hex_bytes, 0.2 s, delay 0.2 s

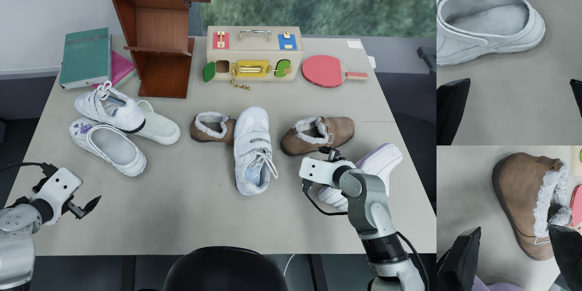R 261 587 265, -16 72 68, 17 -65 74, 57. L -312 551 183, 22 71 67, 75 32 -58, 81. Camera 688, 0 88 47, 100 0 0

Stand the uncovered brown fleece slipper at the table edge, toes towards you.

7CE88885A8A36FD68D4DA7FD7FA7FC800800800000
